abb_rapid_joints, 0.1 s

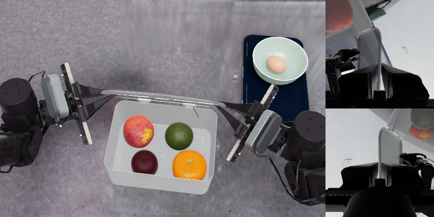R joints 9 103 39 62 -44 -28, 405 -108 166, 57 82 -4, -75 51 -43, 6. L joints -3 114 53 57 64 29, 431 116 166, 36 -93 -4, 85 32 41, 6. Camera 0 -2 858, 50 1 -87, 2 -100 -1
T_ROB_R: MoveAbsJ [9.5,103.2,38.7,62.1,-43.6,-28.3], vmax, fine, tool0;
T_ROB_R: g_MoveTo 5.6;
T_ROB_L: MoveAbsJ [-3.4,113.8,53.0,57.1,63.7,29.1], vmax, fine, tool0;
T_ROB_L: g_MoveTo 5.9;

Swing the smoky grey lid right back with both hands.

T_ROB_R: MoveAbsJ [8.1,103.8,45.0,54.9,-45.3,-13.4], vmax, fine, tool0;
T_ROB_R: g_MoveTo 1.4;
T_ROB_L: MoveAbsJ [-3.4,114.6,59.6,48.6,63.4,15.4], vmax, fine, tool0;
T_ROB_L: g_MoveTo 2.9;
